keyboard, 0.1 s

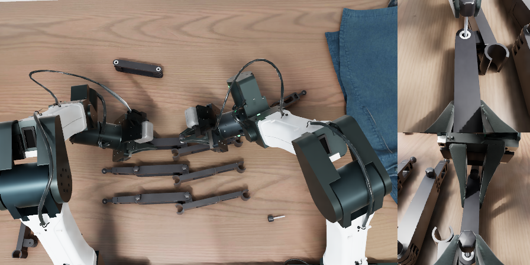R -49 844 292, -91 40 -12, -14 -2 99, 13. L -132 882 289, 81 59 3, 4 -1 -100, 19. Camera 907, -2 94 34, 100 2 0

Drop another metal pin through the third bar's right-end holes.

R> f2 x4 L> x8
